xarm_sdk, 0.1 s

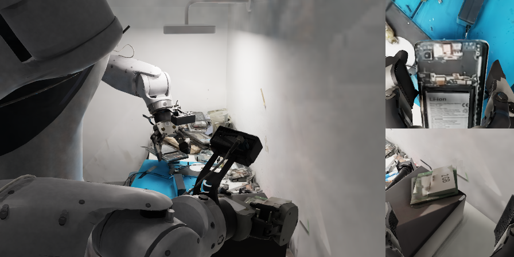R 254 -343 193, 94 25 -25, 26 -97 -1, 121. L 363 146 68, 0 -54 -84, -100 -1 1, 85. Camera -85 -668 483, 51 80 -33, 84 -54 0
right.set_servo_cartesian([254.2, -342.5, 192.6, -177.8, -75.7, 12.7])
right.set_gripper_position(850)
left.set_servo_cartesian([363.0, 145.7, 67.7, 179.4, -32.5, -89.2])
left.set_gripper_position(600)

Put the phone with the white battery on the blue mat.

left.set_servo_cartesian([331.9, 123.1, 67.9, 179.4, -32.0, -93.1])
left.set_gripper_position(420)
